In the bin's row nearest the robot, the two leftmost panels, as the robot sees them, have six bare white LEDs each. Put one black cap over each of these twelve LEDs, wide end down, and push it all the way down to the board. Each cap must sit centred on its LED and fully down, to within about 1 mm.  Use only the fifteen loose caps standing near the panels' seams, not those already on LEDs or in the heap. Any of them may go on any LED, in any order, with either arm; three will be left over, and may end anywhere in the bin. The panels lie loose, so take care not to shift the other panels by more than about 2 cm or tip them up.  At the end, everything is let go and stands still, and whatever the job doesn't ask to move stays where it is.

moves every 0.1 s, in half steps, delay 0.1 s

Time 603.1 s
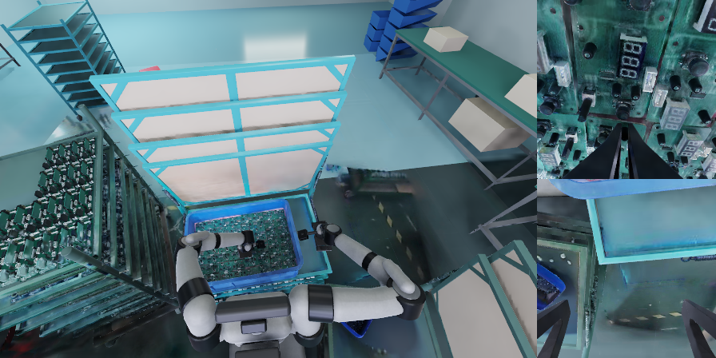C552 R555755352502600503493497600089e585663277 L458802353483599498525502403006e421695321

L498506496
L498506498
L500500500
hold
L500498498
hold
L500500498500500500514
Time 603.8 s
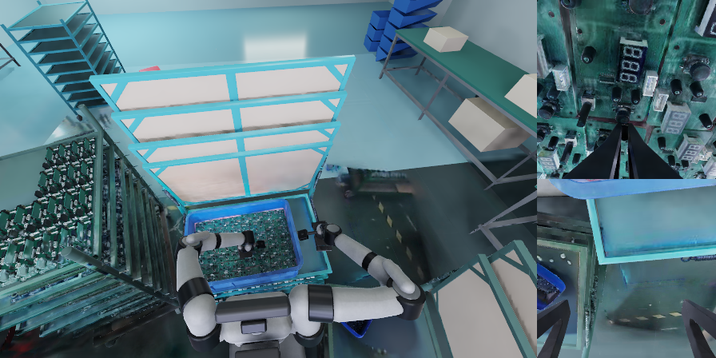C552 R555755352502600503493497600089e585663277 L458803353483599498525502403006e422695322

L498500498500500500506
hold
hold
hold
hold
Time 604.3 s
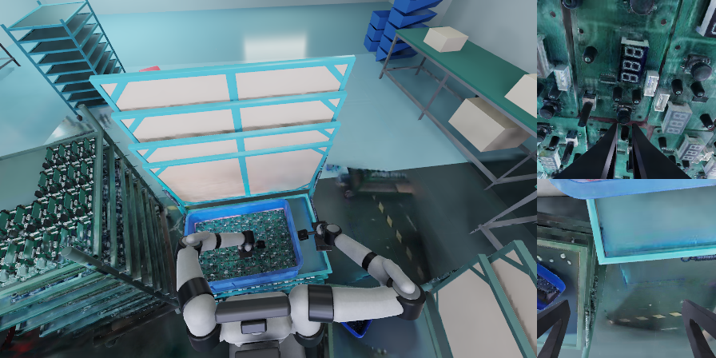C552 R555755352502600503493497600089e585663277 L458803353483599498525502403012e422695321

hold
L500486500
L500474500
L498472502500510496500
L494478501501518494500
L492488501501528490500
L494492503501534488500
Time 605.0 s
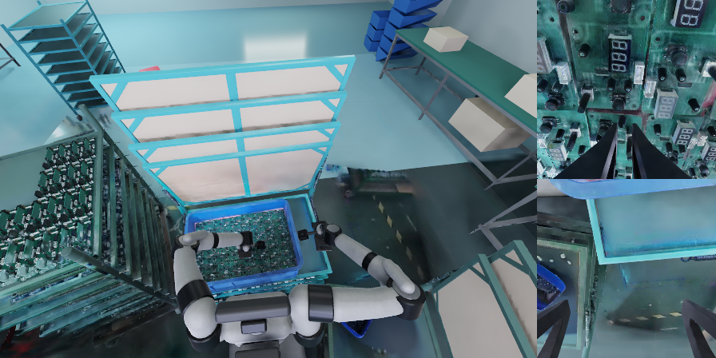C552 R555755352502600503493497600089e585663277 L459799352488599500515501401012e420690320

L492494503501536486500
L494492503501534486500
L494494503499534488500
L494494503497536488500
L494494503497536488500
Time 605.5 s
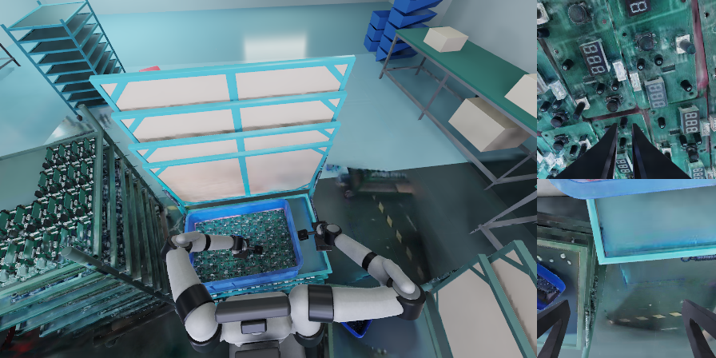C552 R555755352502600503493497600089e585663277 L459799352501600502482502402012e416682317

L488496505497534490500
L488496505495534490500
L490496503495534490500
L490496503493534491500
L490500501493534491500
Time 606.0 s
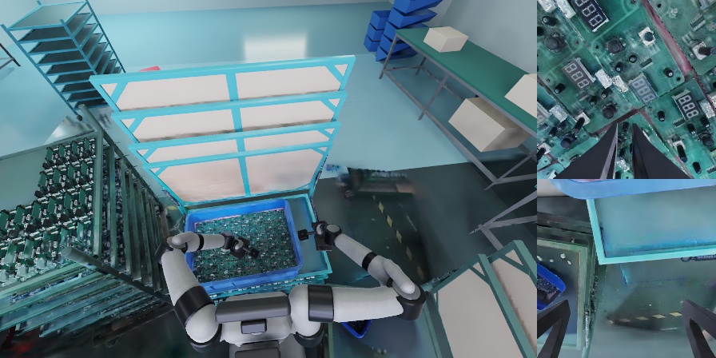C552 R555755352502600503493497600089e585663277 L459798352513599495452502412012e414680314

L494498505493536491500
L496498504491536491500
L496502500489536491500
L502500502489536491500
L502502500489536493500
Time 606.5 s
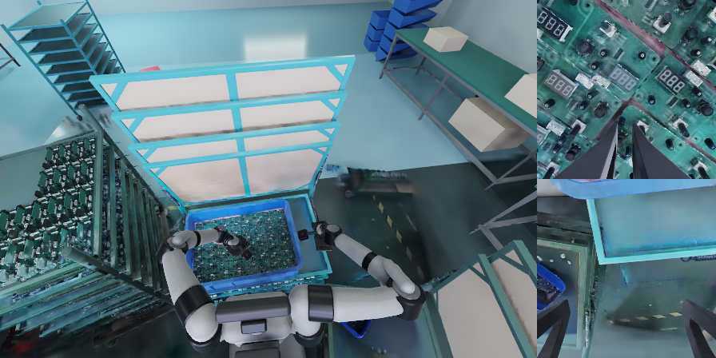C552 R555755352502600503493497600089e585663277 L457798352518597483427501432012e414682315

L502502500489536493500
L502502498487536493500
L502502498486536495500
L502504498486536497500
L504504498486536497500
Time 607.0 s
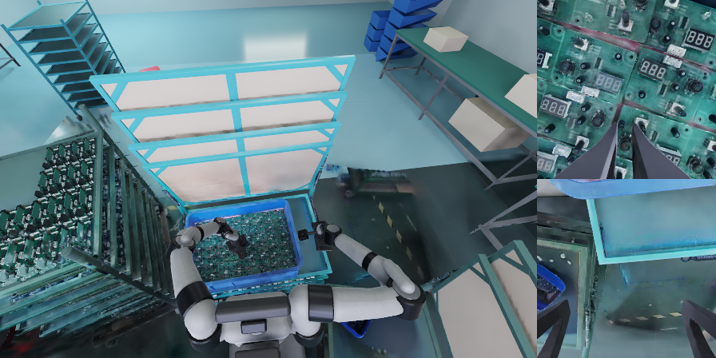C552 R555755352502600503493497600089e585663277 L457798351516593467409501458012e419688319

L504504498490530497500
L504506496492522497500
L502508498496512500500
L502512500
L500508500
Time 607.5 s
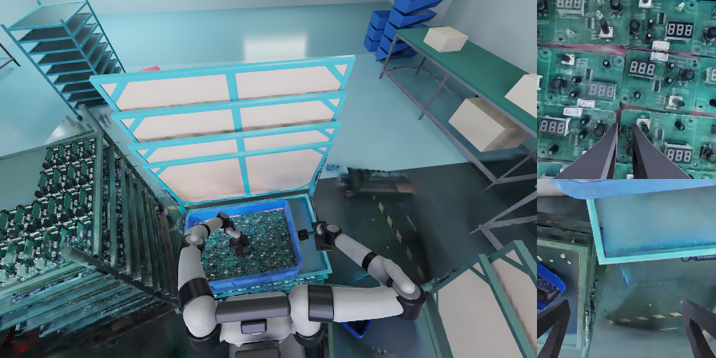C552 R555755352502600503493497600089e585663277 L457799351512590458403501476012e425695323

L502506502
L502502504
hold
hold
hold
hold
